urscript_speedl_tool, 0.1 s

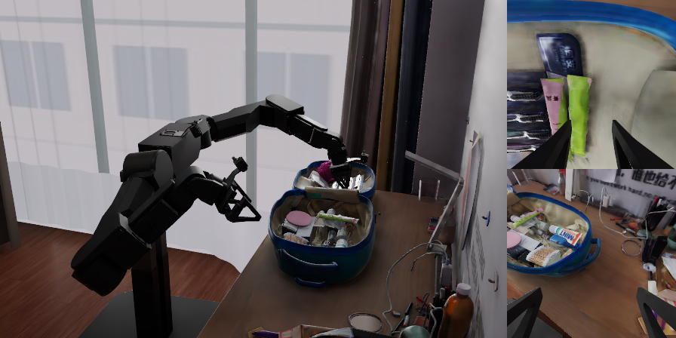R -5 558 1233, 82 54 20, 24 -1 -97, 99. L 340 724 1803, 28 95 -14, -27 -6 -96, 41. Base. Camera 827, 0 34 94, 100 0 0

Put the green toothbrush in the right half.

speedl(in_tool([0.000, 0.000, 0.000, 0.00, 0.00, 0.00]), a=5) # right
rq_move(3) # right
speedl(in_tool([-0.018, 0.013, 0.043, -0.07, -0.05, -0.03]), a=5) # left
rq_move(147) # left
set_base([0.000, 0.000, 0.00])
